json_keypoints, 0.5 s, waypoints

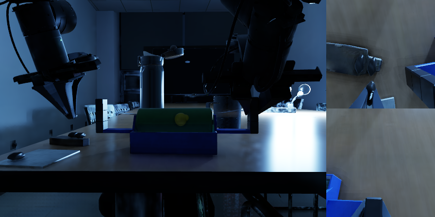R 432 -138 74, 75 -7 -66, -8 -100 1, 14. L 457 191 67, 28 -22 -94, -28 -95 14, 6. Camera -48 -3 92, 100 4 -4, 4 -100 0
{"right": {"points": [342.3, -130.4, 153.9, 433.1, -121.4, 74.2, 430.4, -155.3, 74.6]}, "left": {"points": [423.2, 217.0, 179.0, 453.2, 178.9, 68.5, 460.4, 203.3, 65.0]}}

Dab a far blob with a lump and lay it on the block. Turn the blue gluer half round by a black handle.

{"right": {"points": [341.2, -130.7, 152.5, 432.4, -128.9, 73.8, 430.7, -148.9, 74.0]}, "left": {"points": [458.0, 233.4, 169.2, 482.6, 200.9, 55.8, 489.5, 219.6, 53.7]}}
